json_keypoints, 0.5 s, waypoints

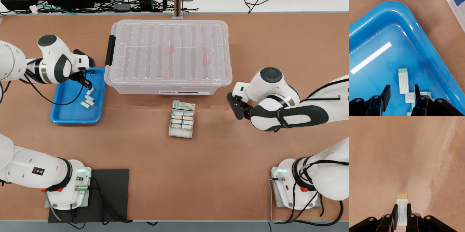R 285 -299 87, 0 -1 -100, 93 36 0, 18. L 448 496 66, -1 -2 -100, -57 -82 2, 42. Camera -82 21 1040, 35 1 -94, 0 -100 -1
{"right": {"points": [284.3, -298.2, 206.7, 267.0, -305.9, 86.7, 302.2, -292.1, 86.7]}, "left": {"points": [448.5, 498.1, 186.1, 430.0, 470.5, 66.7, 465.2, 521.4, 65.5]}}

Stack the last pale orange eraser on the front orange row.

{"right": {"points": [216.1, -121.1, 215.5, 219.3, -124.1, 95.2, 238.9, -120.7, 97.3]}, "left": {"points": [448.6, 498.1, 186.2, 430.2, 470.5, 66.8, 465.3, 521.3, 65.7]}}
